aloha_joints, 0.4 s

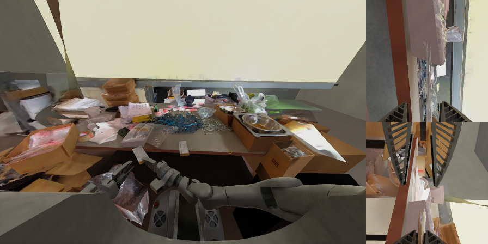R joints -52 -26 -95 -88 -47 -19 -27, 189 258 43, 53 85 0, 0 0 100, 6. L joints 131 24 -21 -98 -107 31 -33, 152 333 40, 95 -31 -3, 3 -2 100, 32. Base. Camera -236 23 564, 86 0 -51, 0 -100 0
[2.285, 0.413, -0.369, -1.711, -1.861, 0.536, -0.575, 0.27, -0.905, -0.450, -1.650, -1.544, -0.819, -0.325, -0.473, 0.05, 0.000, 0.000, 0.000]

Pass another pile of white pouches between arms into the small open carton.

[2.258, 0.417, -0.349, -1.674, -1.844, 0.544, -0.620, 0.28, -0.903, -0.427, -1.652, -1.520, -0.818, -0.318, -0.473, 0.03, 0.000, 0.000, 0.000]
